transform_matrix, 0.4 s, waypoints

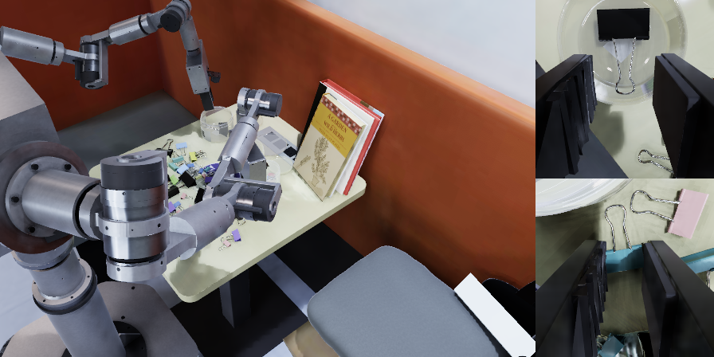R 441 -73 15, 0 0 -100, -27 -96 0, 19. L 517 210 120, 12 -8 -99, -56 -83 0, 30. Camera -107 -822 939, 46 56 -69, 77 -64 -1
right matrix: 0.962 -0.274 0.002 0.441 -0.274 -0.962 0.003 -0.073 0.001 -0.003 -1.000 0.015; gripper: 0.019
left matrix: 0.822 -0.555 0.123 0.517 -0.550 -0.832 -0.077 0.210 0.145 -0.005 -0.989 0.120; gripper: 0.030

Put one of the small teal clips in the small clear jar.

right matrix: 0.963 -0.271 0.000 0.440 -0.271 -0.963 0.010 -0.074 -0.003 -0.009 -1.000 0.086; gripper: 0.011
left matrix: 0.822 -0.556 0.123 0.517 -0.551 -0.831 -0.076 0.210 0.145 -0.005 -0.989 0.120; gripper: 0.029
